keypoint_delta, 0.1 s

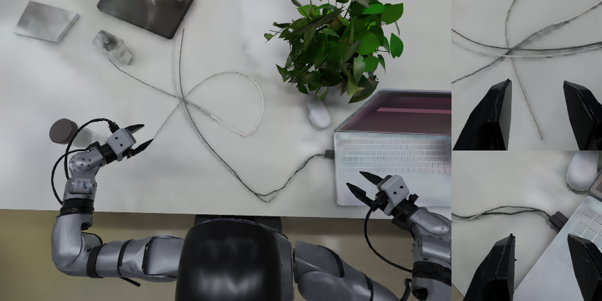R 333 593 18, -50 62 61, 78 0 63, 43. L -257 592 153, 60 54 59, 54 27 -80, 43. Camera 732, -4 98 17, 100 4 0

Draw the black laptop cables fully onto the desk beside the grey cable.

R500500500497500497503500503 L498496501503498501497494507
